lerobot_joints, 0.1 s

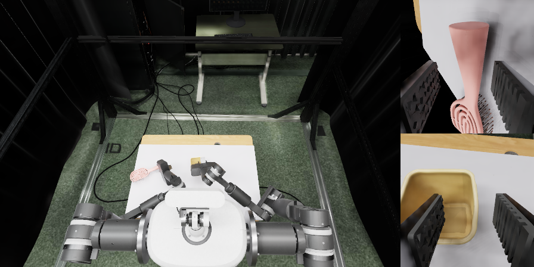R joints -67 97 36 -103 -17 90 44, 484 0 141, 70 11 -70, 14 -99 -1, 37. L joints -92 -94 151 -96 51 104 11, 495 272 52, 59 49 -64, -59 -28 -76, 40. Camera -169 -39 1387, 57 4 -82, 3 -100 -3
{"right_j1.pos": -66.6, "right_j2.pos": 97.0, "right_j3.pos": 36.5, "right_j4.pos": -102.7, "right_j5.pos": -17.1, "right_j6.pos": 89.9, "right_j7.pos": 43.8, "right_grip.pos": 46, "left_j1.pos": -92.2, "left_j2.pos": -93.6, "left_j3.pos": 150.6, "left_j4.pos": -96.0, "left_j5.pos": 51.0, "left_j6.pos": 104.2, "left_j7.pos": 10.7, "left_grip.pos": 49}

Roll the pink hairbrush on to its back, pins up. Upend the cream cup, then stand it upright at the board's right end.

{"right_j1.pos": -66.7, "right_j2.pos": 96.1, "right_j3.pos": 36.5, "right_j4.pos": -99.9, "right_j5.pos": -16.9, "right_j6.pos": 86.3, "right_j7.pos": 44.4, "right_grip.pos": 46, "left_j1.pos": -92.7, "left_j2.pos": -93.0, "left_j3.pos": 148.9, "left_j4.pos": -93.9, "left_j5.pos": 49.8, "left_j6.pos": 101.6, "left_j7.pos": 9.8, "left_grip.pos": 48}
